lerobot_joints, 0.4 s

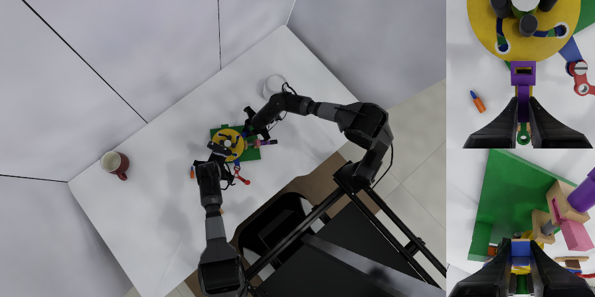R joints 18 116 -74 39 45 87, 374 -92 88, 8 50 -86, -99 13 -1, 18. L joints -30 108 -77 -5 54 35, 337 96 121, 8 -15 -99, -88 -47 0, 11. Camera 240 140 1022, 15 -12 -98, -63 -78 0
{"right_j1.pos": 18.4, "right_j2.pos": 116.1, "right_j3.pos": -74.2, "right_j4.pos": 38.9, "right_j5.pos": 45.5, "right_j6.pos": 87.5, "right_grip.pos": 18, "left_j1.pos": -30.1, "left_j2.pos": 107.8, "left_j3.pos": -77.3, "left_j4.pos": -5.0, "left_j5.pos": 54.5, "left_j6.pos": 35.2, "left_grip.pos": 11}

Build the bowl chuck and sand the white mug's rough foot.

{"right_j1.pos": 18.4, "right_j2.pos": 116.1, "right_j3.pos": -74.2, "right_j4.pos": 38.9, "right_j5.pos": 45.5, "right_j6.pos": 87.5, "right_grip.pos": 8, "left_j1.pos": -29.8, "left_j2.pos": 107.7, "left_j3.pos": -75.9, "left_j4.pos": -5.1, "left_j5.pos": 53.7, "left_j6.pos": 35.7, "left_grip.pos": 0}
